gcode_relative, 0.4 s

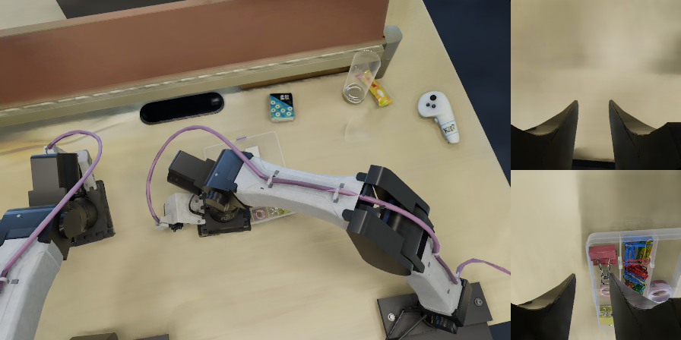R 231 47 40, -5 16 -99, 100 2 -5, 33. L 241 303 109, 39 4 -92, 11 -99 0, 30. Camera 3 43 868, 38 -6 -92, -16 -99 0

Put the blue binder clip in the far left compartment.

T1 G91 G1 X6.1 Y-42.1 Z5.9 A0.7 B-0.1 C-12.2 S32.9
